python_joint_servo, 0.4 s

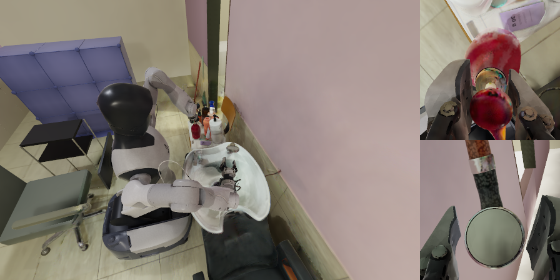R joints -143 67 98 -96 -169 44 63, 480 -61 418, 27 96 4, -93 25 25, 59. L joints 114 69 -72 -123 -116 25 4, 334 474 305, 19 42 -89, 87 -49 -4, 27. Camera 259 -670 1249, 12 69 -72, 98 -18 -1
right.servo_j([-2.489, 1.170, 1.711, -1.682, -2.948, 0.760, 1.097])
right.gripper.move(0.059)
left.servo_j([1.987, 1.199, -1.263, -2.153, -2.025, 0.442, 0.075])
left.gripper.move(0.027)

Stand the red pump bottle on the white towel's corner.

right.gripper.move(0.060)
left.servo_j([2.311, 1.099, -1.358, -2.097, -2.040, 0.311, 0.277])
left.gripper.move(0.000)
